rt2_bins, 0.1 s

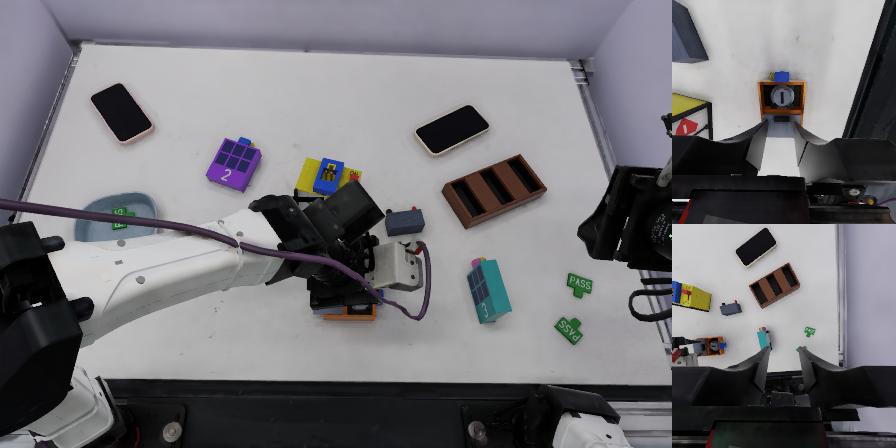R 216 -331 251, 71 -5 -70, -7 -100 0, 49. L 202 -20 54, 1 -44 -90, -100 0 -1, 43. Camera -2 8 698, 44 -3 -90, 0 -100 3

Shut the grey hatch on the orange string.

0 128 128 128 128 128 128 125 128 128 128 128 128 128 143
